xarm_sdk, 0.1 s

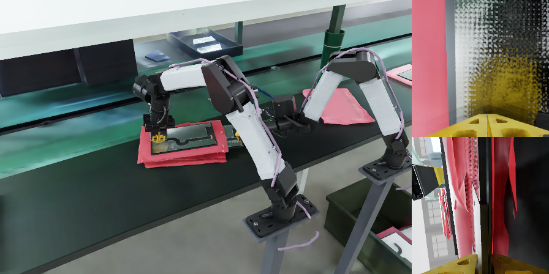R 336 158 41, 40 88 -26, -11 -24 -97, 6. L 439 427 49, 17 9 -98, -27 -96 -13, 0. Camera -418 687 693, 72 -38 -59, -46 -89 0
right.set_servo_cartesian([336.5, 158.0, 41.1, -105.2, 0.4, -24.3])
right.set_gripper_position(56)
left.set_servo_cartesian([438.7, 427.1, 48.5, -172.5, -7.9, -16.6])
left.set_gripper_position(0)

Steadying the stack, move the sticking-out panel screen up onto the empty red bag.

right.set_servo_cartesian([314.2, 107.6, 41.0, -107.1, 0.5, -24.4])
right.set_gripper_position(0)
left.set_servo_cartesian([435.8, 421.2, 36.7, -174.4, -7.0, -16.8])
